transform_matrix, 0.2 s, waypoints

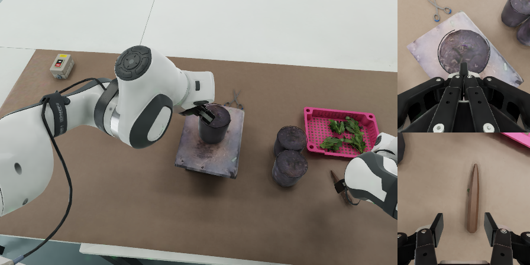R 360 -400 60, 11 8 -99, 39 -92 -3, 56. L 464 35 235, 37 -34 -87, -69 -73 0, 0. Camera -10 5 864, 54 6 -84, 9 -100 -1
right matrix: 0.913 0.392 0.114 0.360 0.385 -0.920 0.079 -0.400 0.136 -0.028 -0.990 0.060; gripper: 0.056
left matrix: 0.630 -0.685 0.366 0.464 -0.595 -0.728 -0.339 0.035 0.499 -0.004 -0.866 0.235; gripper: 0.000

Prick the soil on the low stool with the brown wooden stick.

right matrix: 0.925 0.366 0.099 0.359 0.364 -0.931 0.039 -0.412 0.106 0.000 -0.994 0.037
left matrix: 0.628 -0.689 0.362 0.467 -0.597 -0.725 -0.343 0.033 0.499 -0.001 -0.867 0.234
